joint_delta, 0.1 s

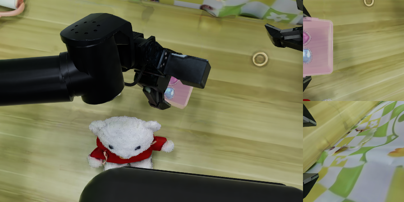R joints -2 -19 3 -122 21 59 66, 461 -196 242, 50 56 -66, 74 -67 0, 78. L joints -43 35 -78 -114 3 52 -52, 320 1 125, -10 -43 -90, -97 24 0, 86. Camera 157 29 920, 15 2 -99, 12 -99 0

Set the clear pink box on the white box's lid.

R500500500500500500500499 L505561510481507459493491
